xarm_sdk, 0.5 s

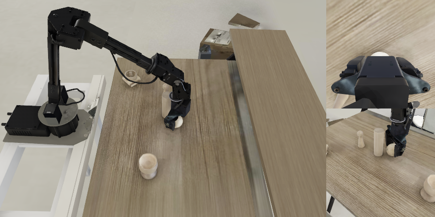R 333 13 31, 1 0 -100, -49 -87 0, 51. Camera 319 -478 645, -3 65 -76, 100 4 0
arm.set_servo_cartesian([333.4, 13.4, 30.6, -179.7, -0.3, -29.4])
arm.set_gripper_position(832)

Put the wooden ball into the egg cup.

arm.set_servo_cartesian([335.7, 13.9, 36.7, -179.6, -0.8, -29.4])
arm.set_gripper_position(530)
